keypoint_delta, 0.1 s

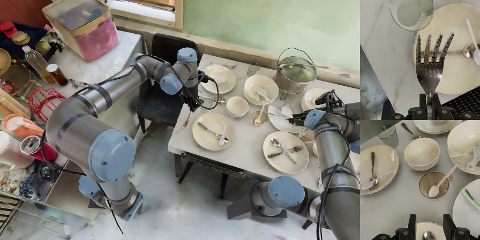R 532 830 478, -50 78 37, 75 19 63, 37. L 66 866 552, 14 98 -17, 77 -22 -60, 10. Camera 1049, 0 87 49, 100 0 0

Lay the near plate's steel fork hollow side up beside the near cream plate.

R540506449531516523539514494 L506539522445495466455485447
